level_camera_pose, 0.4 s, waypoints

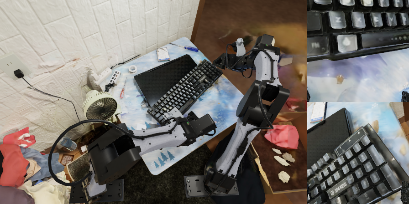R 330 688 570, -52 70 49, 85 48 21, 94. L 133 757 284, 8 84 53, 74 -41 54, 93. Camera 818, 0 88 47, 100 0 0
R583672393448570549585548521094 L533689321508584553574459554093

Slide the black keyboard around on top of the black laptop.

R583671393448570549585548521094 L533689323507583556573458554093
